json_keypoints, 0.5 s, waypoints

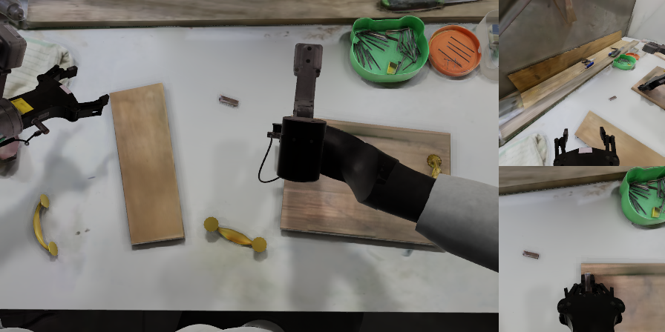R 437 74 38, 43 9 -90, 20 -98 0, 11. L 360 427 147, 74 -31 -59, -40 -92 -2, 71. Camera 141 43 866, 24 11 -97, 32 -95 -3
{"right": {"points": [385.5, 63.8, 145.8, 433.4, 89.6, 37.7, 439.7, 59.0, 37.7]}, "left": {"points": [271.4, 464.4, 218.5, 342.2, 385.5, 146.2, 378.5, 468.5, 148.0]}}

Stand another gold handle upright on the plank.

{"right": {"points": [383.1, 64.9, 143.8, 429.3, 98.2, 35.7, 438.7, 52.9, 35.7]}}
